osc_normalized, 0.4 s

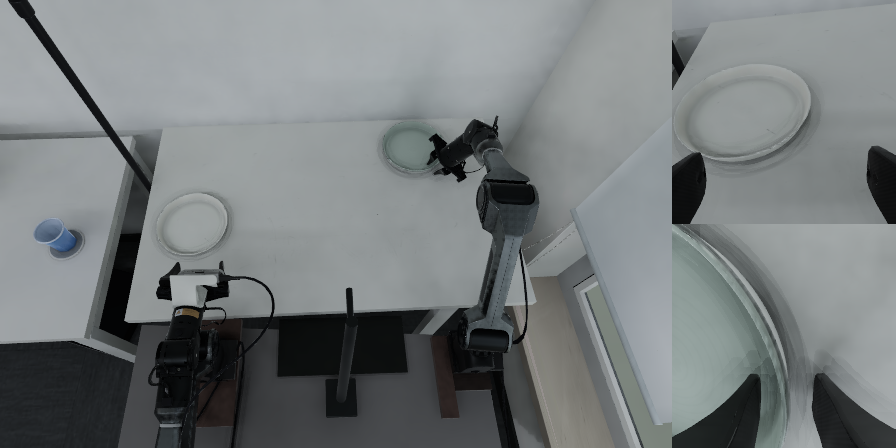R 502 -295 22, 28 24 -93, -77 -53 -37, 27. L 172 308 112, 92 6 -39, 3 -100 -7, 88. Camera -173 21 952, 47 -2 -88, -3 -100 1

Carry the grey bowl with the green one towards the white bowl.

[0.001, -0.001, -0.004, 0.000, 0.000, 0.000, 1.00, 0.000, 0.000, 0.000, 0.000, 0.000, 0.000, -1.00]
